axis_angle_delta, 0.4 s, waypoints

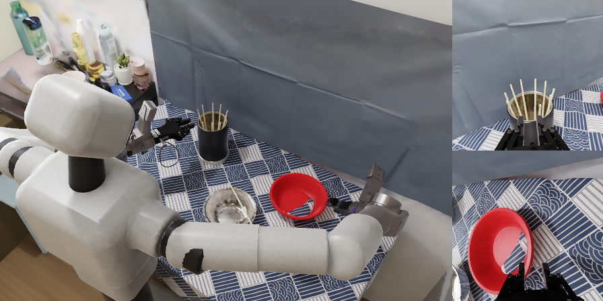R 490 -423 84, 42 51 -75, 15 -85 -50, 26. L 491 94 198, 89 -45 -7, -46 -89 -6, 18. Camera -336 -506 1154, 60 33 -73, 49 -87 0

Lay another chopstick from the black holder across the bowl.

right position: 0.0 0.0 0.0; rotation: -0.70 0.38 -0.61 0.1; gripper: 2.7
left position: 1.5 -3.0 -0.8; rotation: -0.19 -0.67 0.72 6.0; gripper: 1.9
